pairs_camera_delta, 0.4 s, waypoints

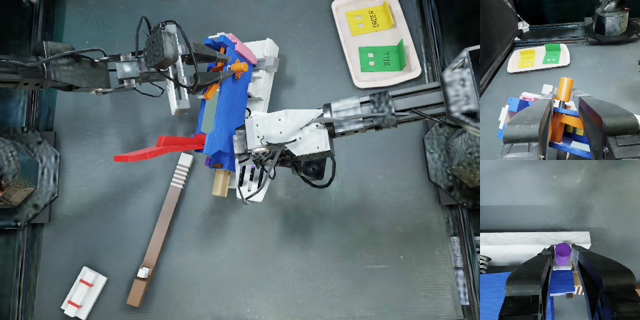R 21 15 821, 1 23 97, -19 96 -22, 15. L -24 -164 777, 96 -13 24, 18 97 -17, 15. Camera 874, -1 -24 -97

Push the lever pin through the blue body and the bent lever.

R: position x=+0 y=+0 z=+0 rotation rx=+0.0 ry=-0.1 rz=+0.0 grip=-15 | L: position x=-5 y=-2 z=-4 rotation rx=-0.6 ry=-0.9 rz=-0.1 grip=+1
